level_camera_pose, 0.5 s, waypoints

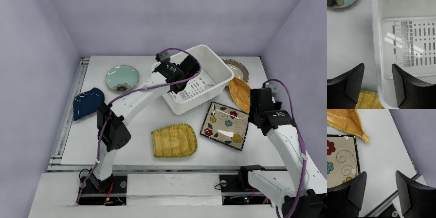R 429 688 353, 59 62 51, 80 -39 -45, 51. L 10 656 506, -29 66 69, 90 -5 43, 50. Camera 863, 0 87 50, 100 0 0
R607672338559562551580461455051 L502664376471566569590495543050

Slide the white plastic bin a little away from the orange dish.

L503663379460559570587502548050
